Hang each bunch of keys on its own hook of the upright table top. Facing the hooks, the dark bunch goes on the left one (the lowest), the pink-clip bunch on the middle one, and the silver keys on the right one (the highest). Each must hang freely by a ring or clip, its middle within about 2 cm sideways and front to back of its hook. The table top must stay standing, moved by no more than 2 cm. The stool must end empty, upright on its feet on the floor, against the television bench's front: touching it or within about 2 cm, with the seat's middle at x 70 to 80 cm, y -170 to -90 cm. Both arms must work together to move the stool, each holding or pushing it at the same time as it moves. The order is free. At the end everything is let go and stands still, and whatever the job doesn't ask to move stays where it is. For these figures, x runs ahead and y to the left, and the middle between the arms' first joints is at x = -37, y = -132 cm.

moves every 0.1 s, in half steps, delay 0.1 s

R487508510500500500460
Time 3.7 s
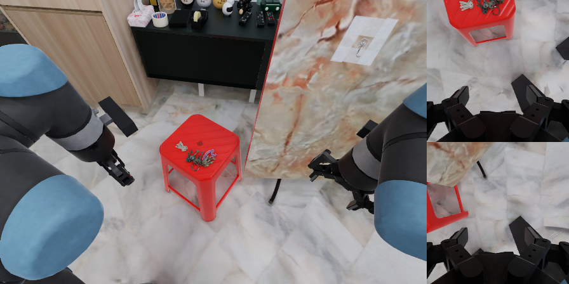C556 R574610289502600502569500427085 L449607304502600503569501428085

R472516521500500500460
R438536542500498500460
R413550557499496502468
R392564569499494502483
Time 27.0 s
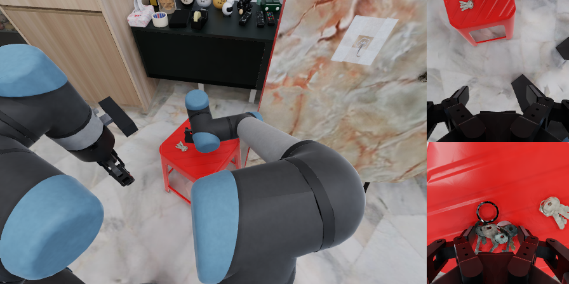C556 R494681372502599510401500512063 L449607304502600503569501428085

R500472503
R500460503
R499454502
R500456503
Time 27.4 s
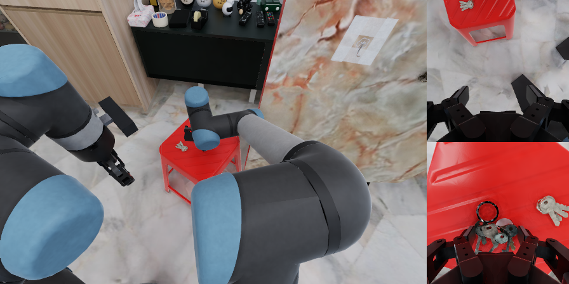C556 R494676372502599510401501512063 L449607304502600503569501428085

R500462503
R500476503
R499484504
R499490504
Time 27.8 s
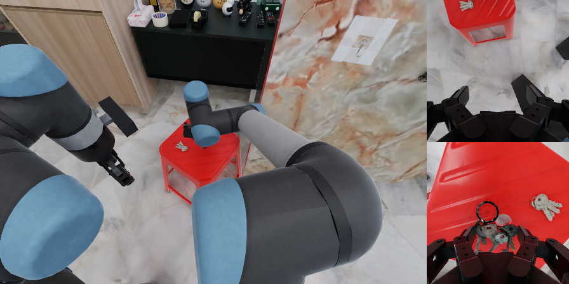C556 R494673372502599510401501512063 L449607304502600503569501428085

R500492503
R500492503
R500492503
R500494503
hold
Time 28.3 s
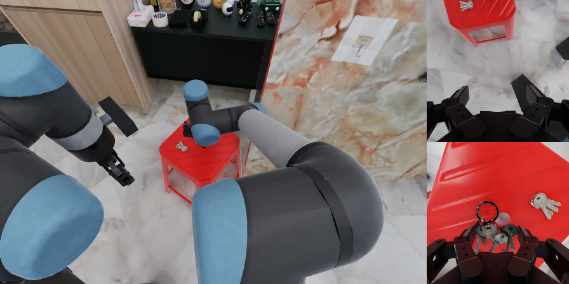C556 R493672372502599510401500512063 L449607304502600503569501428085

hold
hold
R500486500 L507510514500492500460
R500472500 L512522529500484500460
R505436497503508503490 L525546557498458499460
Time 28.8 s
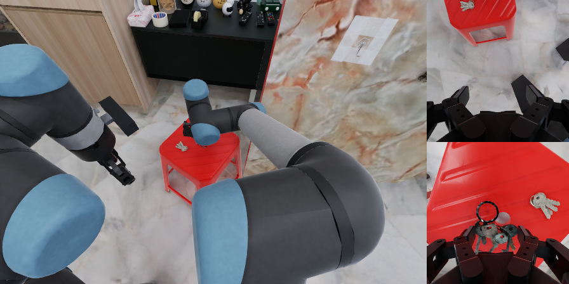C556 R493670372502599510401500512063 L450609306502600504572501431070

R509412495505518507490 L532562577498440499472
R530392480511542515490 L537570586496424499487
R547394469515560520490 L537566583496424499500
R569408456518574525490 L534562578496422499500
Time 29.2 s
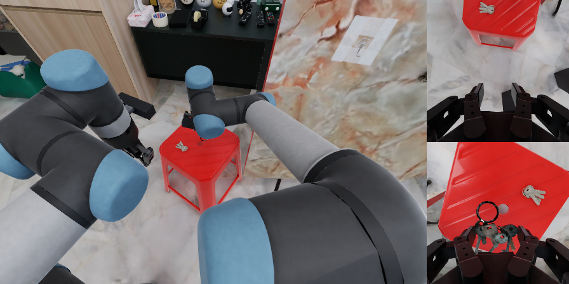C556 R498652369497599516406492533063 L456620320501600502594500465043

R577424452518576528490 L532560577498422499500
R580436452517576533490 L530556573498422499500
R577438455517576533490 L530554573498422499500
R573442460516576534490 L530554573497422500500
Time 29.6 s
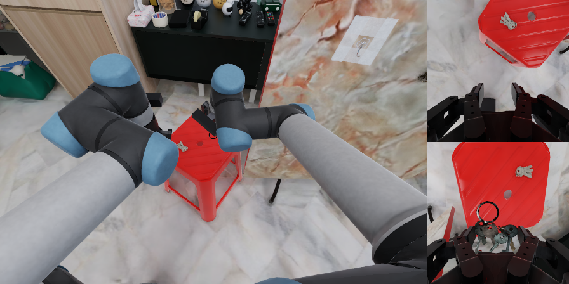C556 R513637360490594533440468573063 L463632335501600501598499520043

R573446460516574534490 L530554573497422500500
R572446464515574538490 L532556574498422499500
R571446465516572540490 L531556575498422499500
R571446468517572543490 L533560579498422499500
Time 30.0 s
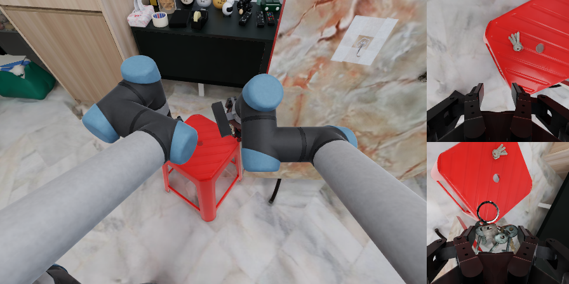C556 R525627355487588546482453586063 L468640346501600501581499559043

R573446470517570543490 L534562584497420500500
R574446471517568545490 L534576578499426502500
R573446472518566547490 L530586573499430502500
R574444474520566548490 L518584547500454500500
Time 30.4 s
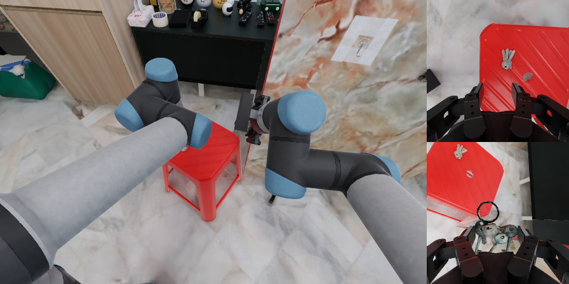C556 R538617349487578561533445577063 L474653360500600500546500589043

R576444475519564549490 L511574527500472500500
R580442476519562552490 L502552507500492500500
R582442477522560555490 L500538503
R586438478523558556490 L498518499
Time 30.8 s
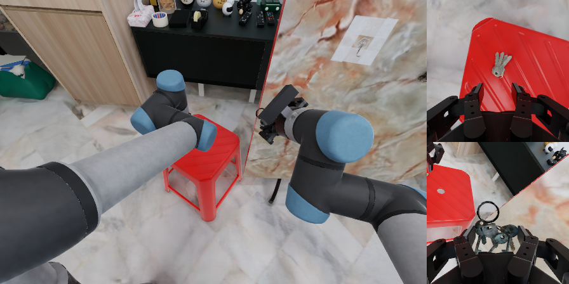C556 R553605345491565575575455548063 L476664363500600500535500594043

R587436477525556557490 L498510499
R595432478525554557490 L498504499
R598430480528552560490
R608422481528548560490
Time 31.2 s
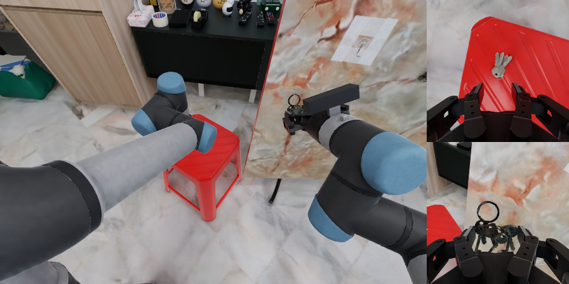C556 R569592341499549587598482512063 L476665363500600500535500594043

R613418480530546564490
R615420497528538557490
R609424516527532552490
R574452546517520533490
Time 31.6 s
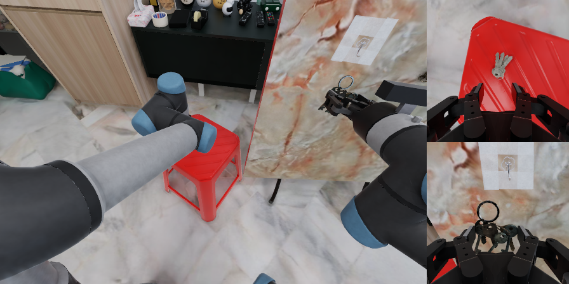C556 R589577340507534594597518487063 L476665363500600500535500594043

R542480562510512519490
R513502556500504506490
R508504538
R500504516
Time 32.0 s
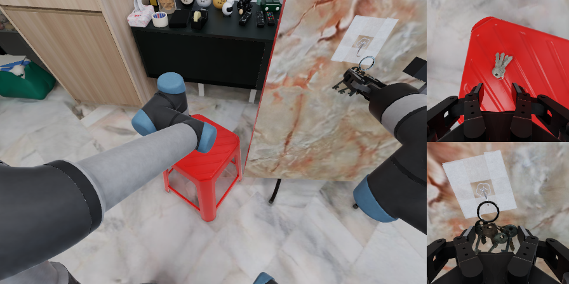C556 R595574349509531595595526482063 L476665363500600500534500594043

R501504508
hold
R500504503
R499504502
R500504503
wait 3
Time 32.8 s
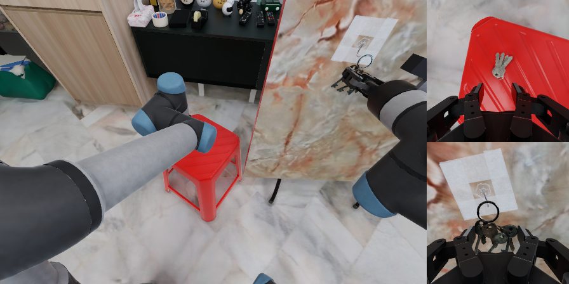C556 R595574350509531595595526482063 L476665363500600500534500594043

hold
R502502507501498498490 L497514500
R503504515500496497490 L496528502
R504506527501494496490 L495550503
R504506532498494496490 L493562505
R502504528 L495558503
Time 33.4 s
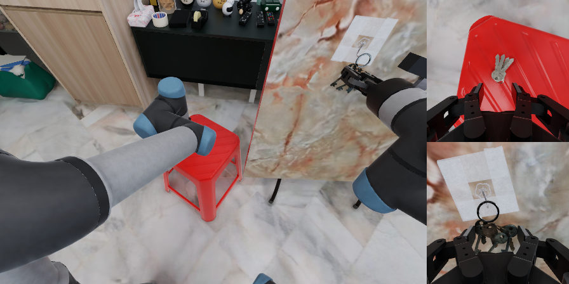C556 R596575354507531595596525485063 L475672364500600500534500594043

R501502524 L497544500
R500506516 L500528500
R501510511 L500524500
R500514506 L502516501
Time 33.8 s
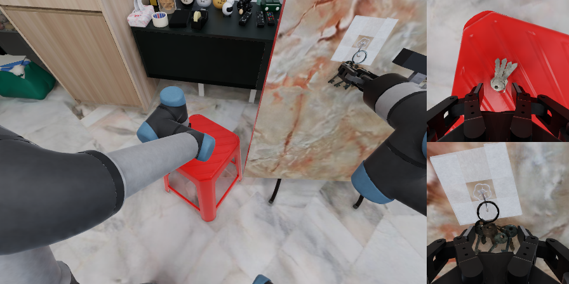C556 R596576357506531595596524486063 L474679364500600500534500594043

R499516502 L500512500
R500516500 L500504500
R498512499
R500508500
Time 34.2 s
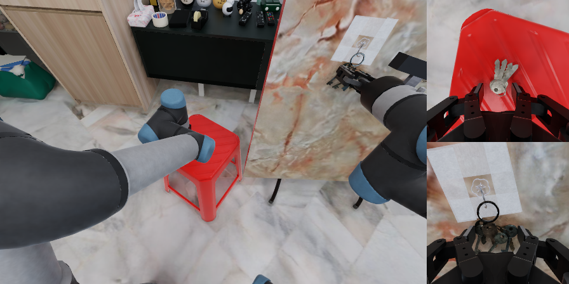C556 R596578358506531595596524486063 L474681364500600500534500594043

R498506499
R500504500
R500504500
hold
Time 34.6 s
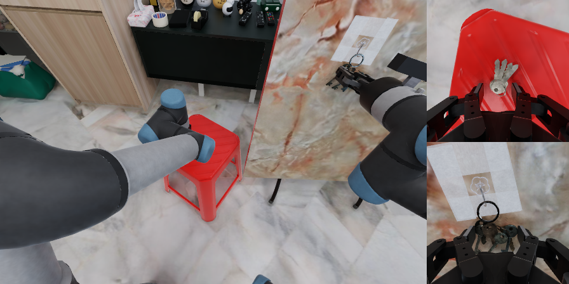C556 R596579358506531595596524486063 L474681364500600500534500594043

hold
hold
R500502500500500500522 L502498501500500500460
R498502499500500500522 L502498501500500500460
R500500497500500500522 L502496501500500500460
